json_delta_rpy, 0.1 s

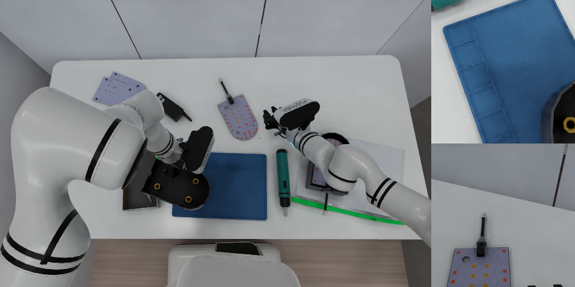R 488 -133 72, 67 32 -67, 43 -90 0, 20. L 310 100 96, -6 -17 -98, -94 34 -1, 3. Camera 157 -2 852, 28 4 -96, 2 -100 -3

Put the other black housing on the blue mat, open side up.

{"right": {"grip": 0.33}, "left": {"position": {"x": 0.7, "y": -12.3, "z": -2.0}, "rotation": {"roll": 0.2, "pitch": 0.2, "yaw": 2.8}, "grip": 0.00}}
